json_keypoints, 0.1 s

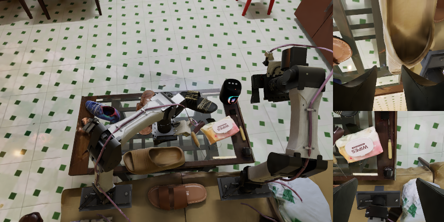R 269 -356 308, 46 -1 -89, -1 -100 1, 87. L 199 72 136, -16 -1 -99, -99 0 16, 36. Camera -134 48 964, 50 -3 -87, -7 -100 -1
{"right": {"points": [213.2, -354.2, 414.6, 269.4, -302.7, 307.6, 268.3, -409.3, 308.8]}, "left": {"points": [218.2, 73.4, 254.2, 171.7, 71.5, 140.1, 227.1, 71.7, 131.3]}}

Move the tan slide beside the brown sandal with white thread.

{"right": {"points": [213.2, -354.0, 414.9, 269.3, -302.6, 307.9, 268.1, -409.2, 309.1]}, "left": {"points": [213.3, 74.8, 243.1, 164.3, 77.7, 129.3, 225.6, 80.0, 119.9]}}
